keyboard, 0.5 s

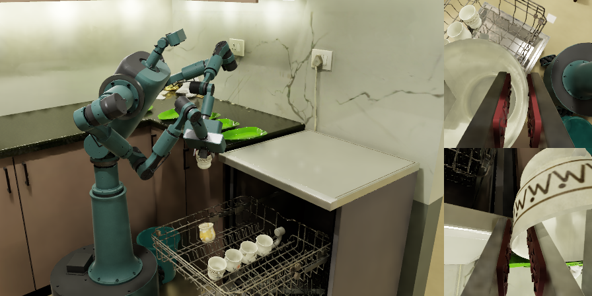R -46 644 1687, 19 76 62, -94 -5 34, 10. L -100 646 1704, -19 85 -49, -93 -1 36, 9. Camera 671, 0 34 94, 100 0 0

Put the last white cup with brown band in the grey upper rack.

R> d1 f22 s1 k1 x10 L> r22 w8 z26
